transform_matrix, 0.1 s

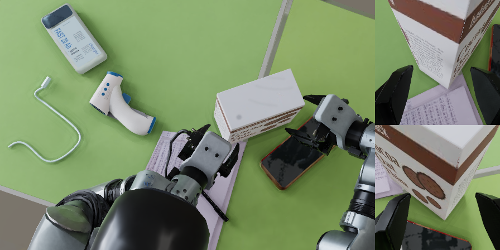R 342 -144 114, 14 80 -59, 98 -19 -2, 64. L 249 -23 105, 82 -20 -54, -24 -97 -1, 59. Camera 118 -6 966, 15 6 -99, 36 -93 0
right matrix: 0.126 0.982 0.141 0.342 0.572 -0.188 0.798 -0.144 0.811 -0.020 -0.585 0.114; gripper: 0.064
left matrix: 0.524 -0.238 0.818 0.249 -0.134 -0.971 -0.197 -0.023 0.841 -0.007 -0.540 0.105; gripper: 0.059

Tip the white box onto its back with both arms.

right matrix: 0.120 0.982 0.145 0.343 0.568 -0.188 0.802 -0.143 0.815 -0.014 -0.580 0.117; gripper: 0.063
left matrix: 0.524 -0.237 0.818 0.250 -0.133 -0.971 -0.197 -0.023 0.841 -0.006 -0.540 0.105; gripper: 0.058
